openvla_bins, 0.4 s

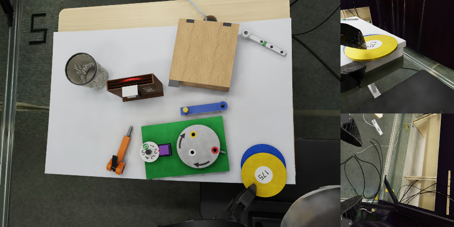R 664 -262 597, -10 -73 68, 96 -26 -13, 92. L 233 220 809, 65 -55 53, -25 51 82, 32. Camera 865, -17 -10 -98

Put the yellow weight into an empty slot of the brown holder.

128 128 128 128 128 128 255 128 128 127 129 129 128 0
